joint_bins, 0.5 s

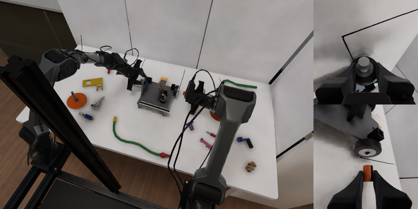R joints -2 128 -60 -69 -45 -25, 457 -173 38, 55 65 -53, 74 -7 67, 20. L joints -18 129 -86 -48 27 -58, 480 71 42, 36 -49 -79, 89 -7 44, 38. Camera -159 -195 799, 55 16 -82, 29 -96 0

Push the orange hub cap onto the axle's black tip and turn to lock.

128 128 128 128 128 128 0 133 154 59 184 207 47 99
